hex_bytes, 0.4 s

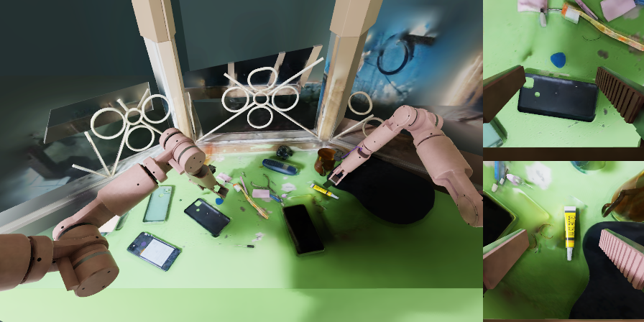R 326 609 594, -27 93 23, 63 -1 77, 81. L -98 615 534, 19 93 32, 86 0 -50, 81. Base. Camera 700, 0 66 75, 100 0 0

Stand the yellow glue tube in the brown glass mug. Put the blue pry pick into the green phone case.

81382083F7D57EA7F84CE8207FC82C7E580A8313C8804800800
